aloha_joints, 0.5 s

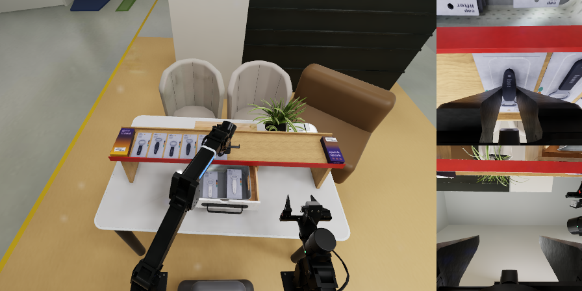R joints -2 -2 0 0 0 -3, 245 -271 351, 100 -3 -3, 3 100 -2, 84. L joints -28 152 150 -59 -11 -22, 558 7 245, 50 -2 -86, 5 100 1, 17. Camera -116 57 1095, 63 -4 -77, -2 -100 3
[-0.495, 2.651, 2.610, -1.028, -0.191, -0.392, 0.21, -0.043, -0.027, 0.005, -0.003, 0.003, -0.055, 1.00]

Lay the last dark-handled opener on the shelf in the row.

[-0.495, 2.636, 2.586, -1.006, -0.194, -0.391, 0.00, -0.043, -0.027, 0.005, -0.003, 0.003, -0.055, 1.00]
